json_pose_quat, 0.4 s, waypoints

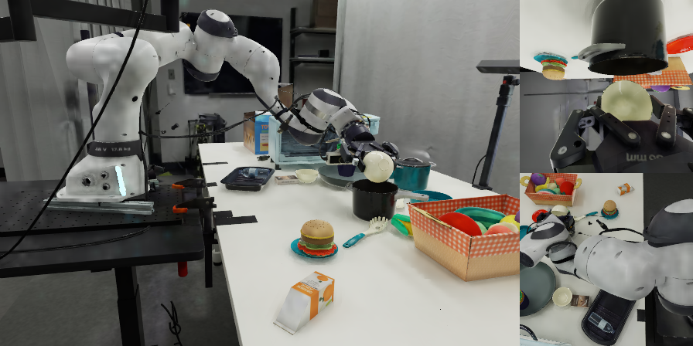R 641 -188 136, -6 -92 -39, 100 -7 0, 81. Camera 155 -952 348, 22 94 -25, 97 -22 0
{"arm": {"position": [0.641, -0.188, 0.136], "rotation": [0.376, 0.612, 0.568, -0.402], "gripper": 0.081}}

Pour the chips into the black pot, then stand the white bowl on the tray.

{"arm": {"position": [0.642, -0.188, 0.131], "rotation": [0.373, 0.609, 0.571, -0.404], "gripper": 0.042}}
